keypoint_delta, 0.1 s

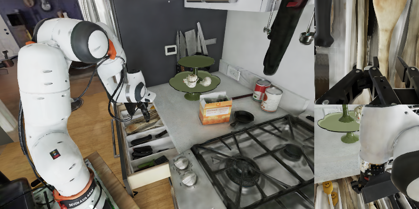R -138 654 809, 4 100 8, -37 -6 93, 32. Camera 584, -6 56 83, 99 11 0

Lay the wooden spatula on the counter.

R495515497506500505507499506
